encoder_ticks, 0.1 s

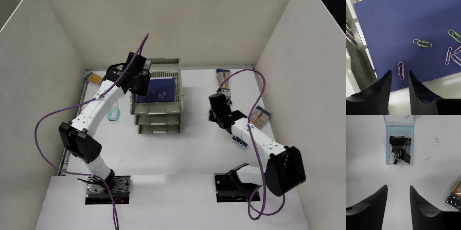R joints 25 72 48 -25 25 25, 308 -228 141, 71 -13 -69, -17 -99 1, 29. L joints -29 97 103 -59 -7 -9, 371 125 260, 57 -18 -80, -29 -96 1, 22. Camera -169 -6 968, 50 0 -86, -2 -100 -1
2327,2865,2589,1759,2331,2328,29,1721,3151,3218,1379,1970,1947,22

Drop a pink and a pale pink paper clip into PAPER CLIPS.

2327,2865,2589,1759,2331,2328,29,1712,3172,3245,1351,1937,1893,22
